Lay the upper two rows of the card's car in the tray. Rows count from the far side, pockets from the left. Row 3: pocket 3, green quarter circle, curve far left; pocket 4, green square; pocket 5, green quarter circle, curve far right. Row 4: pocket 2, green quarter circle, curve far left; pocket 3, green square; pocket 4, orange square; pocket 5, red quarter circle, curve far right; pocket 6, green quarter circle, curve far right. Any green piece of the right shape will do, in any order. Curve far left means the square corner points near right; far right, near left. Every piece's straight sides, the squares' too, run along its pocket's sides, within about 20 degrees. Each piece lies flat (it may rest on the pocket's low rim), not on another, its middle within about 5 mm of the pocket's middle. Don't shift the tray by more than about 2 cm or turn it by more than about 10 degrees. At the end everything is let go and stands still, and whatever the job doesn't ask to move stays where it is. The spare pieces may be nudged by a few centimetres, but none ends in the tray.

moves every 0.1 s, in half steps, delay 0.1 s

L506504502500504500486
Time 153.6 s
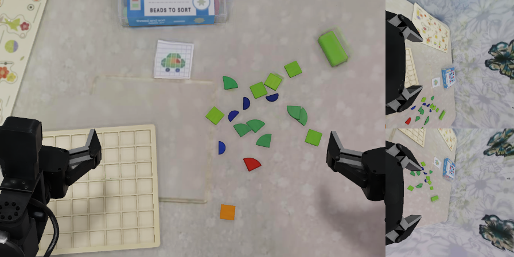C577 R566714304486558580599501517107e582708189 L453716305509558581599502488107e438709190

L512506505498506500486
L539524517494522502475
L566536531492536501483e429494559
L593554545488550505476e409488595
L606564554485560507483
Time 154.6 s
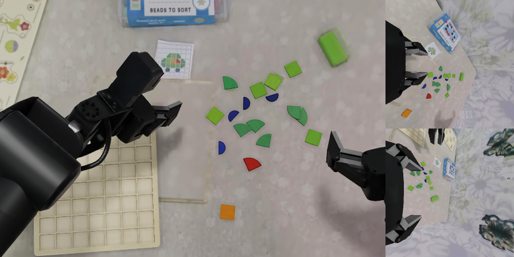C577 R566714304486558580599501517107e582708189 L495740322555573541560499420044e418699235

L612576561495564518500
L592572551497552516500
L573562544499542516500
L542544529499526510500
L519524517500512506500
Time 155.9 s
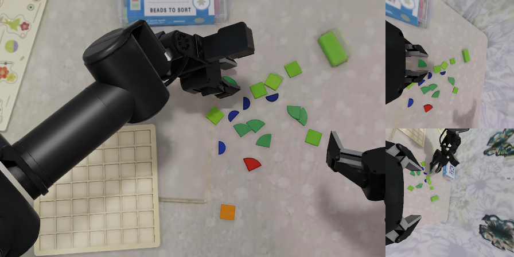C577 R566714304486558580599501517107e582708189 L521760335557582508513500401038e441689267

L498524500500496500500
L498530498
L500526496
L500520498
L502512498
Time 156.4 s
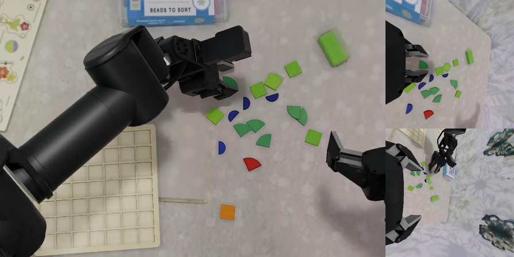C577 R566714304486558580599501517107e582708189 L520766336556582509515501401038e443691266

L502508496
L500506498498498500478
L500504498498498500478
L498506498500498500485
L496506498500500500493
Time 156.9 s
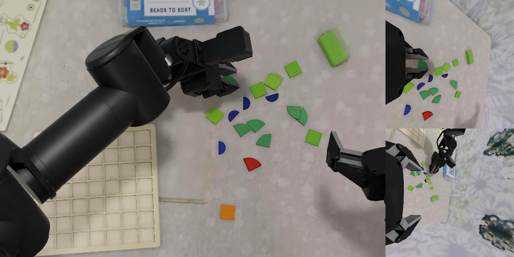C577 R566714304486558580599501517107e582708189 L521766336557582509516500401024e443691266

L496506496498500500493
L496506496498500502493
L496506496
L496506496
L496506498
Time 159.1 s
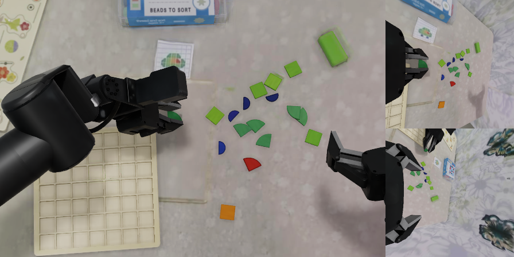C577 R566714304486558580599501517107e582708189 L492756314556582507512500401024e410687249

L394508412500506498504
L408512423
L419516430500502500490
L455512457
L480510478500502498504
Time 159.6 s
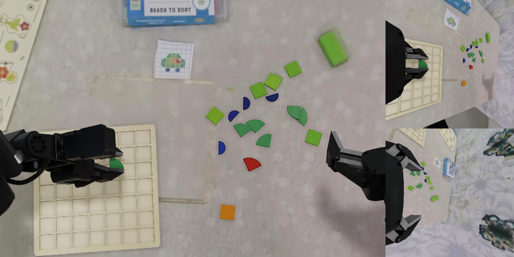C577 R566714304486558580599501517107e582708189 L468760294557582505509500400024e392676231

L498504496
L498502502502500500490
L504496504
L506494502500502498504
L506494502
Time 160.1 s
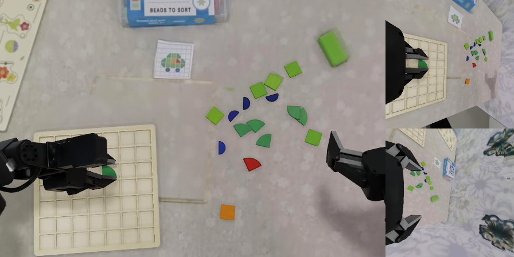C577 R566714304486558580599501517107e582708189 L466762292557582504508499400024e391674229

L506494504502500498490
L504494504
L504496502500500498504
hold
L500500502500500500490
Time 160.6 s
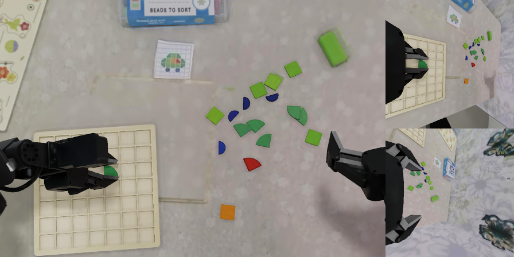C577 R566714304486558580599501517107e582708189 L467762292557582504508500400024e391674229

hold
L502498502500500500504
hold
L500500500500500500490
hold
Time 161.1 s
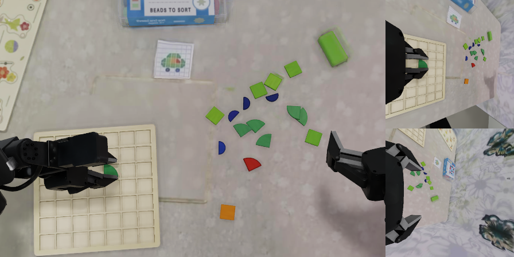C577 R566714304486558580599501517107e582708189 L467762293557582504508500400024e391675230

L500500500500500500504
L500504500
L500508500500502500490
L500512500
L498512500500502500504
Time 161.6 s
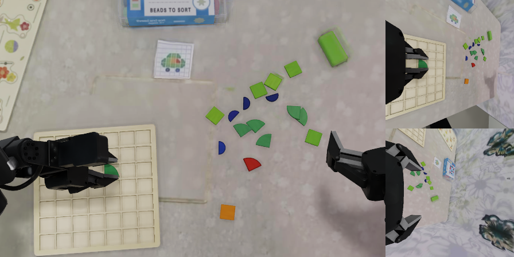C577 R566714304486558580599501517107e582708189 L467762293557582504507500400024e391675230

L498508500
L498506500500500500490
L500504498500500500514
L500504498500500500513
L500504498500500502510
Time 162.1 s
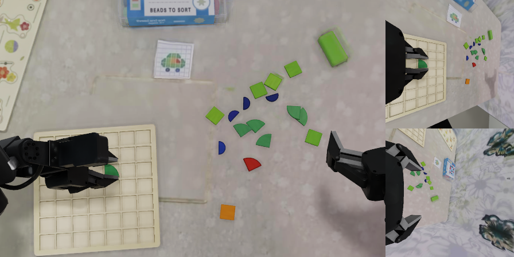C577 R566714304486558580599501517107e582708189 L467763293558582504507500400029e392676230

L498504498
hold
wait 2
L500486500
L500472500
L510464507500498498500
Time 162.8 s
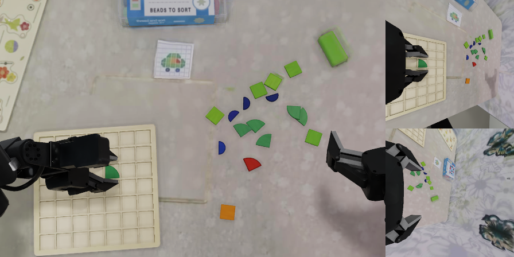C577 R566714304486558580599501517107e582708189 L467762292557582504507500400036e392676230

L521462510
L564470525502494494500
L605478538503490490500
L637484542501488488500
L643490549503486488500
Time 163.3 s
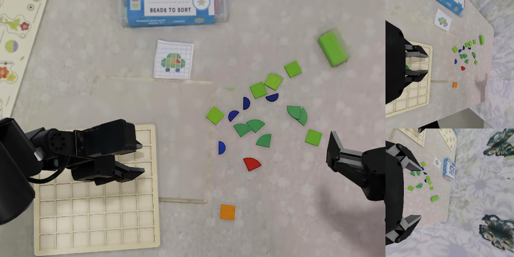C577 R566714304486558580599501517107e582708189 L482756298560580508513500401036e397681234

L649496551503486486500
L645502549501486486500
L635508544503486488500
L623514541503488490500
L578516524500492494500
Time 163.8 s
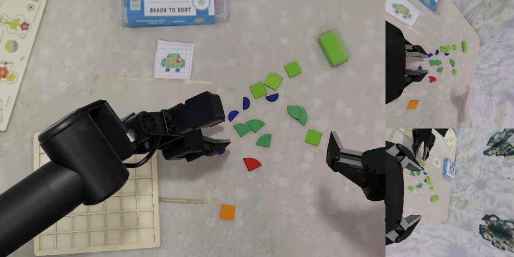C577 R566714304486558580599501517107e582708189 L519757310567572518526501403036e420698244

L541514513
L511512509
L504506504
L498502504
hold
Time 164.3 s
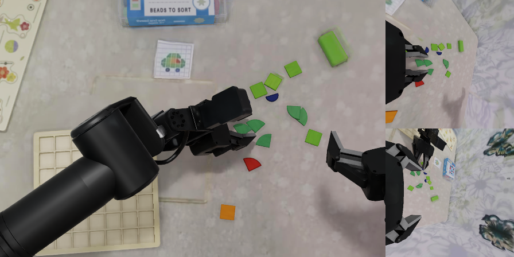C577 R566714304486558580599501517107e582708189 L527759312568571520528500404036e429702246

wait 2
L500508502
L500516500500498500500
L500524498
L500528496
L498526496
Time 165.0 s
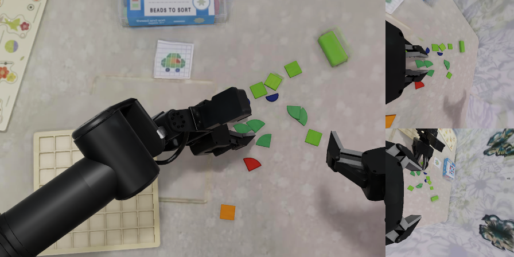C577 R566714304486558580599501517107e582708189 L527762313568570521529501404036e430702246

L498520496
L500514496
L500508496
L500504498498498500481
L500504498498498500481
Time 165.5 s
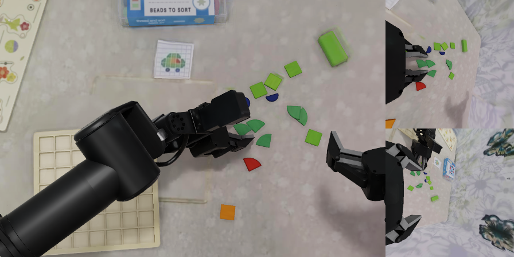C577 R566714304486558580599501517107e582708189 L527765313568571521529500404033e431703245

L500504498500500500487
L500504498500500500494
L498502498500500500494
L498502498498500500494
L498502498500500500504
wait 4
L500484500
L500466500
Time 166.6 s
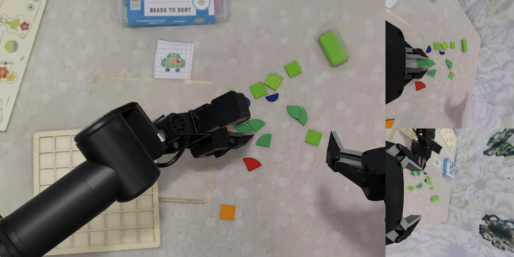C577 R566714304486558580599501517107e582708189 L527765313568571521529500404024e431703244

L494450500500496498500
L488444501500492498500
L447456488502478498500
L413468477502464498500
L376488463498452498500
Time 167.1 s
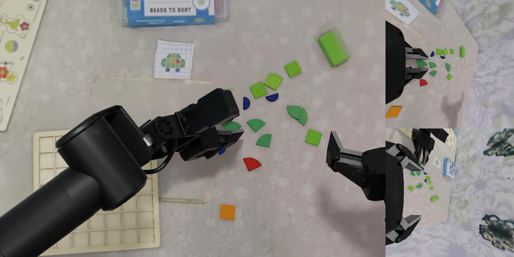C577 R566714304486558580599501517107e582708189 L515756310562571532545501411024e423702235

L363492458500444498500
L349500455500440500500
L351500451498442498500
L349506453498442498500
L345512454500440498500
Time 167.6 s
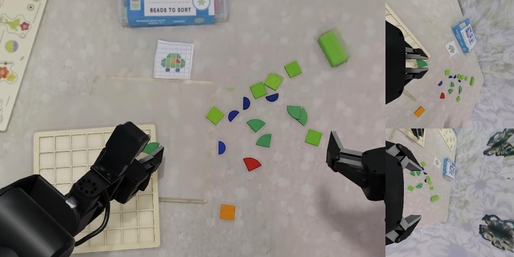C577 R566714304486558580599501517107e582708189 L477756300538571559584501445024e412699203

L365518458500446498500
L383520461498454500500
L428516477498472500500
L463514489500486498500e520498471
L488508499502494498500e515504487
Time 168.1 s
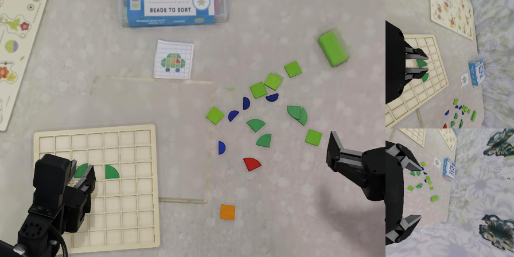C577 R566714304486558580599501517107e582708189 L453760293518571568597500475024e413693182

L496504502
L500498506
L502496504
L502494504
L502496506
L502496506
L502496504
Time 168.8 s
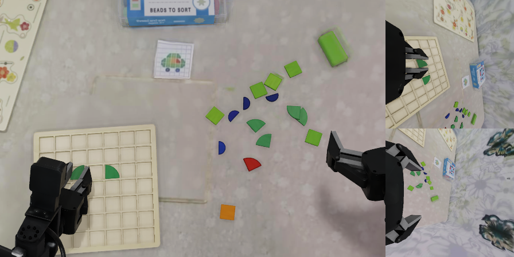C577 R566714304486558580599501517107e582708189 L452761292517571568597500476024e414694181

L502496502
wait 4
L500504500
L500510498
L500514498
L500516498
L500512498
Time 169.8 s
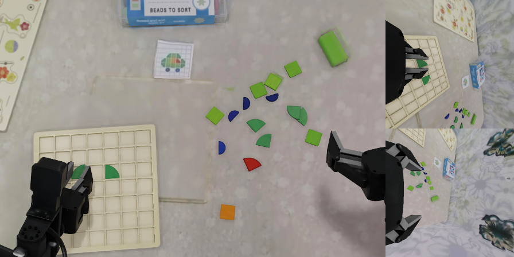C577 R566714304486558580599501517107e582708189 L452762293517570569597500476024e414694181

L500508498
L500504498500502500514
L500504498500502500513
L500504498498500500509
L500504498
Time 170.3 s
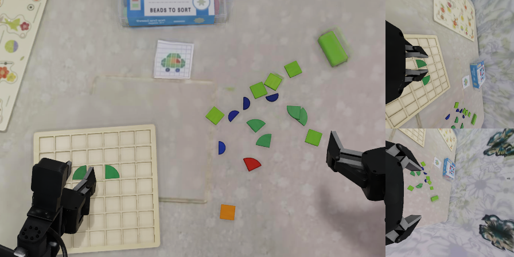C577 R566714304486558580599501517107e582708189 L452763293517570569597500476034e414694181

hold
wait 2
L500486500
L500472500
L504464502
L508466503500504502500
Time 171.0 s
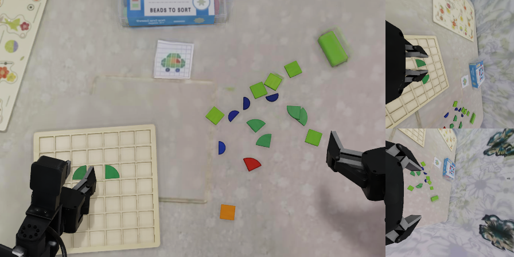C577 R566714304486558580599501517107e582708189 L453760293517571568597499476035e414694182

L535472517498512502500
L556478530498518502500
L592484551498530500500
L616492561496536502500
L629492570496540504500
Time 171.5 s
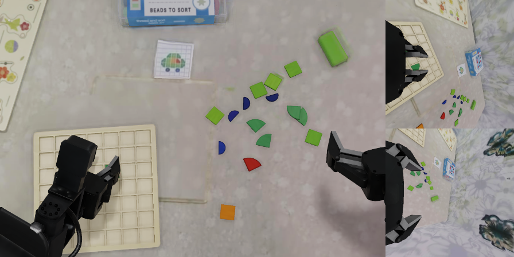C577 R566714304486558580599501517107e582708189 L467756299527574562592500460035e414699195

L637492572496542504500
L635492574498542504500
L635492574498542504500
L633494572498542506500
L633494572497542508500
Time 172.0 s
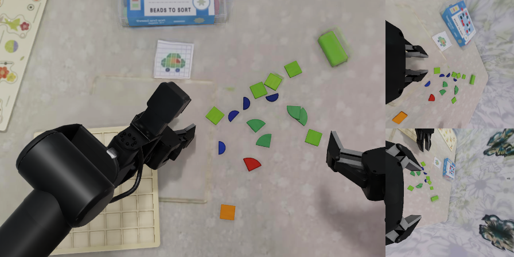C577 R566714304486558580599501517107e582708189 L505756317547578542568499427035e427704234

L627500570497540508500
L621504569499538508500
L594510555499530508500
L573512544500524506500
L540516525500514504500
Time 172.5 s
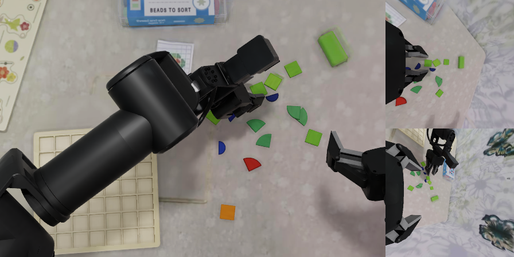C577 R566714304486558580599501517107e582708189 L531758330553581525544499410035e444696260

L517512513500506504500
L502510504
L502504502
hold
hold
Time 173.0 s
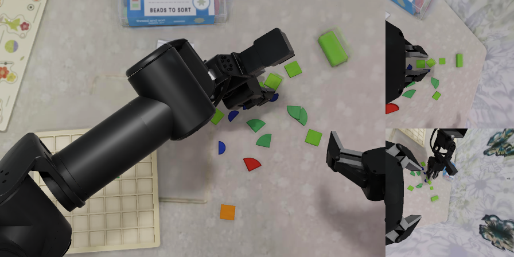C577 R566714304486558580599501517107e582708189 L535760333552582523540500408035e450693264

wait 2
L502508500
L502516500
L500524498
L500528496
L498526496
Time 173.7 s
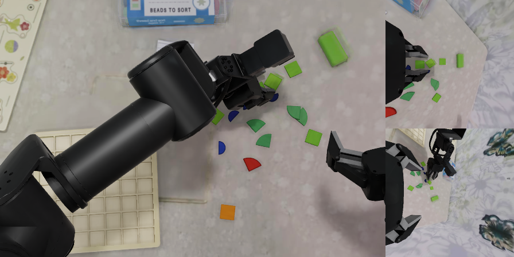C577 R566714304486558580599501517107e582708189 L536763333553582523540500408035e451694264

L498520496
L498512498
L500508496e495494508
L500506498500500500481e493492510
L496502504502500500481
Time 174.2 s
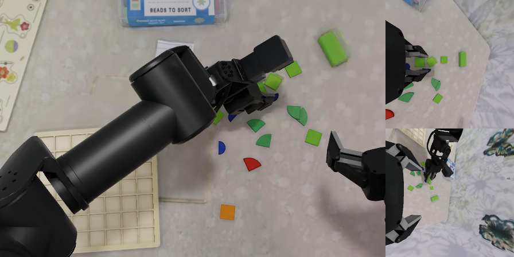C577 R566714304486558580599501517107e582708189 L536766332553582523540500408030e452694264

L496502502500498500487
L496502500500498502493
L496502498500500502493
L498504498500500500493
hold
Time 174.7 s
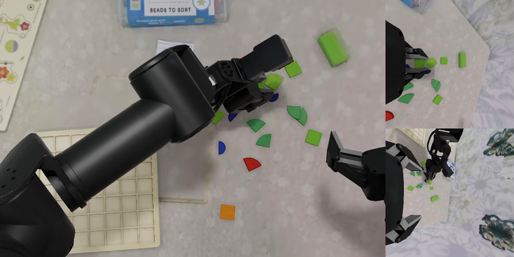C577 R566714304486558580599501517107e582708189 L536766333553582523540500408024e451693265

hold
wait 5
L498484500
L498466500
L496450500
L494442502
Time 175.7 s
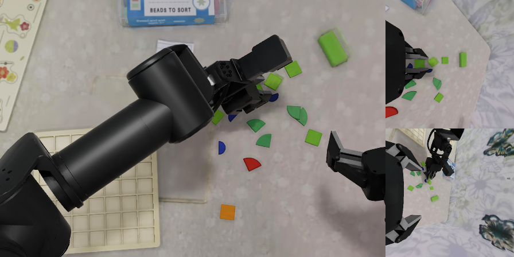C577 R566714304486558580599501517107e582708189 L535763331552582523540500408024e448693264

L463454485502506498490
L436464469502510498490
L399484450500514500490
L385492435500516498490
L371498428502518500504
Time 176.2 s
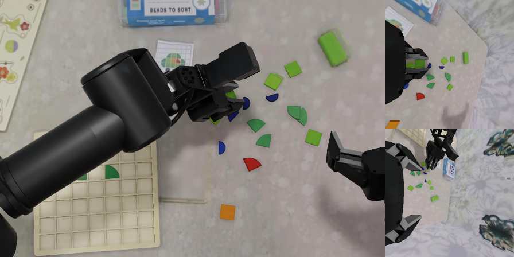C577 R566714304486558580599501517107e582708189 L518756324554582519533500406024e429690260

L371498424500518500500
L371498426500518500490
L369500428500518500490
L371506426500518500490
L371512428500516500490
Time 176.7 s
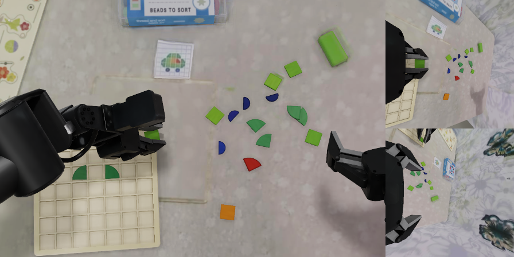C577 R566714304486558580599501517107e582708189 L481756303557582509516500401024e398678242

L392518438500514500504
L412522449500510502500
L448520470498506500490
L473516486
L494508496
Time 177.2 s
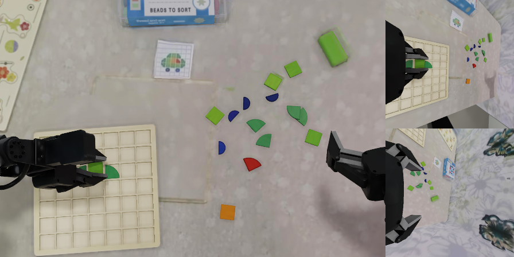C577 R566714304486558580599501517107e582708189 L462760293557582505508500400024e388668232

L500504498
hold
L504498502
L504498502
L504498502
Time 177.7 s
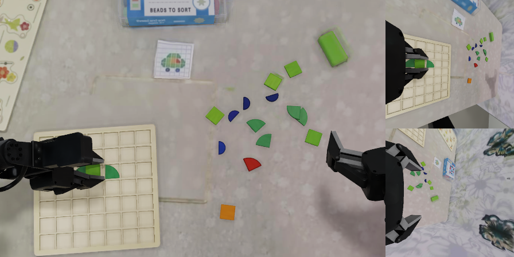C577 R566714304486558580599501517107e582708189 L461761292557582504508499400024e388668231

L504498502
hold
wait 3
L500504502
L500508500
L500512500
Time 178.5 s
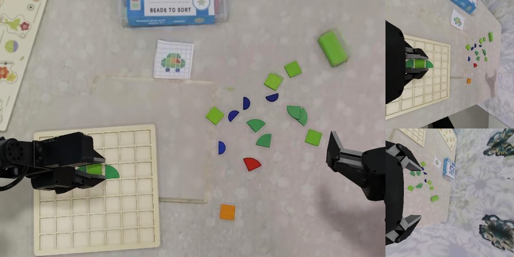C577 R566714304486558580599501517107e582708189 L461762293558582504508500400024e388669232

L500512498
L500510498
L498508498
L498506498500500500514
L498504496500500502513
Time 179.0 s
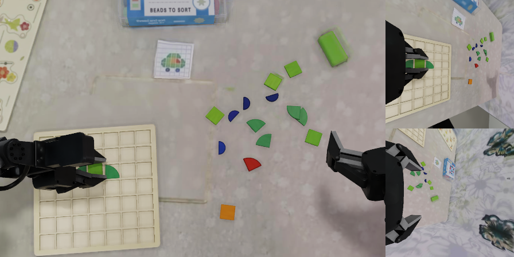C577 R566714304486558580599501517107e582708189 L461764293558582505508500400025e389670232

L500502496500500500509
L502500496
hold
hold
hold
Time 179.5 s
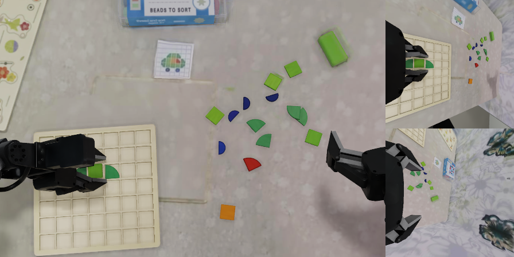C577 R566714304486558580599501517107e582708189 L461764293558582505508500400035e389670232

hold
L500486500
L500472500
L510464505500498500500
L519460509502494500500
L563468517502476500500
L599476523502460500500
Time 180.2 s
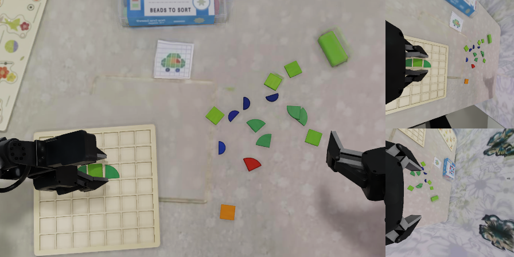C577 R566714304486558580599501517107e582708189 L464758293556582508515500401035e389669232

L643482523502452496500
L656490528500444496500
L667492525500444496500
L664492528500442496500e671652497
L662498526498440494500e707644471
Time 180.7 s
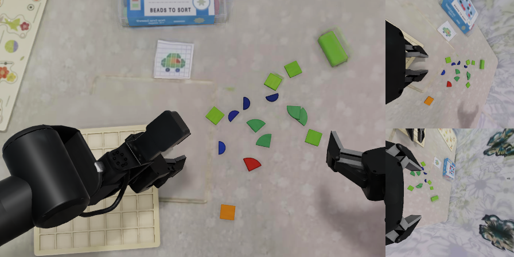C577 R566714304486558580599501517107e582708189 L498756302543582536561503421035e410691238

L663506522497436492500
L643514521496444496500
L625518515496452496500
L575516510498470498500
L542514499496488498500e527496514
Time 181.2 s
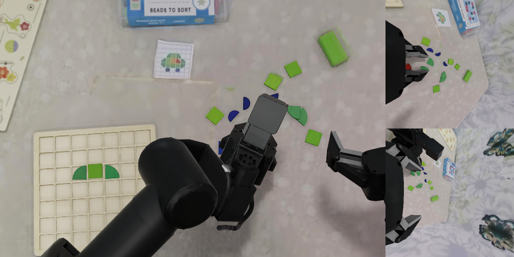C577 R566714304486558580599501517107e582708189 L533758308523581553591501459035e455712232

L512510503e490494525
L502502506
L500500504
hold
L500498504
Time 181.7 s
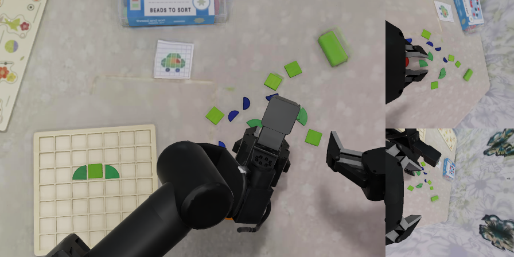C577 R566714304486558580599501517107e582708189 L536760308521582553593500463035e458711234

L500498504
L500496504
L500498504
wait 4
L500508500
L500516500
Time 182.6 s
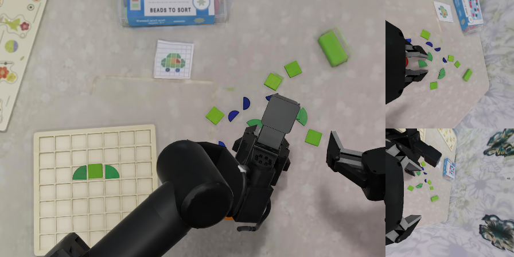C577 R566714304486558580599501517107e582708189 L536760308522582553593500463035e457711235

L500524498
L500526500e481494519
L498522500e478492524
L496516502
L500510498
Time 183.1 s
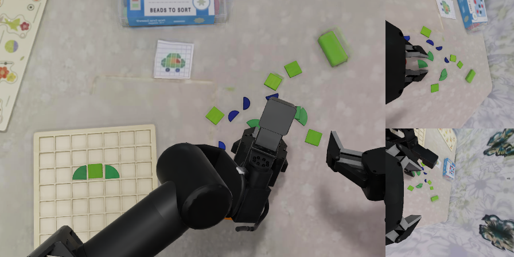C577 R566714304486558580599501517107e582708189 L536766308521582553593500463035e454710237

L500506498
L500504500500500500481e489494517
L500502500500500500482e486492521
L498502500502502502487
L498504498500500502493
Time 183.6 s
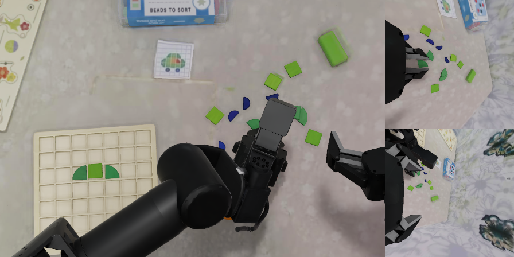C577 R566714304486558580599501517107e582708189 L536766309522582553593499463024e453709240

L498504498500500502494
L498504496500500500494
L500504496
L500504496
L500502498
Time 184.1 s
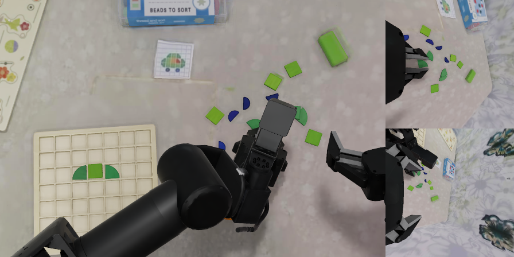C577 R566714304486558580599501517107e582708189 L536766309522581554593500463024e453709240

L498502498
L498502498
L500502498
L500502498
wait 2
L500484498
L500466498
L496450504
L494444506
L464456497502496498490e460496505
